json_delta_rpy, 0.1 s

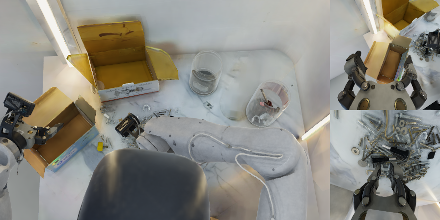R 347 40 21, 7 11 -99, 83 -56 0, 23. L 358 346 195, 80 -21 -57, -27 -96 -3, 109. Camera 89 -36 1273, 30 5 -95, 16 -99 0

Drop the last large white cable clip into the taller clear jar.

{"right": {"position": {"x": 0.3, "y": -1.9, "z": 12.8}, "grip": 0.00}, "left": {"position": {"x": -1.3, "y": -12.2, "z": 0.0}, "rotation": {"roll": 0.5, "pitch": 1.4, "yaw": -1.3}, "grip": 0.56}}
